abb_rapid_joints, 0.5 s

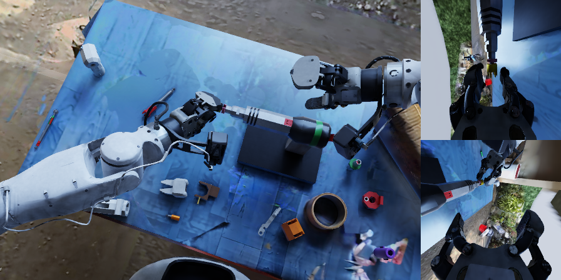R joints 22 -54 -34 -54 -94 5 -73, 542 -128 280, -1 90 -45, 0 45 90, 120. L joints 34 -49 -19 -101 103 -10 -21, 535 34 151, 73 -58 -37, -42 5 -90, 34. Camera 232 -15 857, 30 5 -95, 17 -98 0
T_ROB_R: MoveAbsJ [22.3,-54.4,-33.5,-54.0,-93.5,5.2,-72.6], vmax, fine, tool0;
T_ROB_R: g_MoveTo 119.5;
T_ROB_L: MoveAbsJ [34.1,-49.3,-19.0,-101.1,103.5,-10.0,-21.0], vmax, fine, tool0;
T_ROB_L: g_MoveTo 34.3;

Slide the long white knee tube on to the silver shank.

T_ROB_R: MoveAbsJ [23.8,-52.4,-34.4,-61.8,-93.7,1.9,-66.4], vmax, fine, tool0;
T_ROB_R: g_MoveTo 78.4;
T_ROB_L: MoveAbsJ [34.4,-48.0,-19.1,-103.0,103.2,-10.0,-21.6], vmax, fine, tool0;
T_ROB_L: g_MoveTo 35.3;
